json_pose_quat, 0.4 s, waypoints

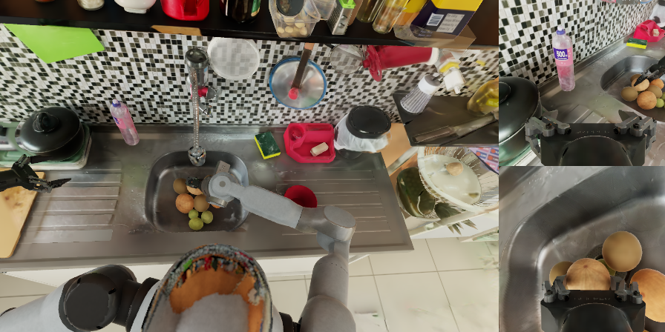R 451 208 59, 29 45 -85, 3 -89 -46, 70. L 304 578 280, 71 -41 -57, -50 -86 -1, 102. Camera -2 -3 1113, 50 2 -87, 23 -97 11
{"right": {"position": [0.451, 0.208, 0.059], "rotation": [0.236, -0.961, 0.022, -0.144], "gripper": 0.070}, "left": {"position": [0.304, 0.578, 0.280], "rotation": [0.117, 0.855, -0.232, 0.449], "gripper": 0.102}}

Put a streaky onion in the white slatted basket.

{"right": {"position": [0.451, 0.207, 0.070], "gripper": 0.029}}
